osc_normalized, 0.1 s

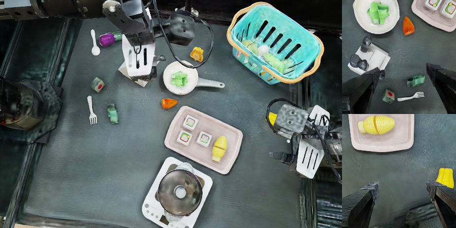R -29 -262 152, 11 34 -94, 95 -32 -1, 62. L 108 78 218, 3 -19 -98, -98 -17 1, 62. Camera -139 -1 699, 26 2 -96, 12 -99 1

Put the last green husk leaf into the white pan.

[0.000, 0.000, 0.000, 0.000, 0.000, 0.000, -0.99, -0.101, 0.126, 0.013, -0.047, -0.011, 0.003, -1.00]
